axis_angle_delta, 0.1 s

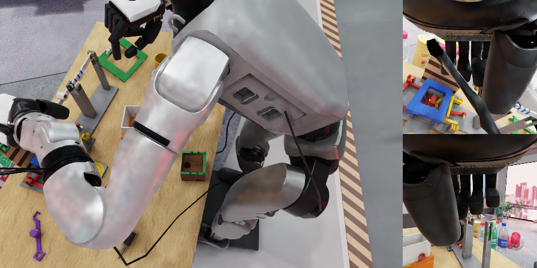R 226 -126 342, 26 47 -84, 45 71 54, 21, tips 6 99 210, -10 164 199, -14 79 131, -32 79 122, -51 87 115. L 332 54 335, -18 -82 -55, -98 20 3, 6, tips -58 -109 196, -68 -153 184, -50 -79 119, -66 -78 108, -83 -83 96. Camera -54 359 879, 8 -48 -87, -99 -17 0

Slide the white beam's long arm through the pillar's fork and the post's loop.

right position: 0.0 0.0 0.0; gripper: 2.9; thumb: 0.0 0.0 0.0; index: 0.0 0.0 0.0
left position: 1.6 0.2 0.8; rotation: 0.30 -0.95 -0.10 7.0; gripper: 0.0; thumb: 0.0 0.1 0.0; index: 0.0 0.0 0.0; middle: 0.0 0.0 0.0
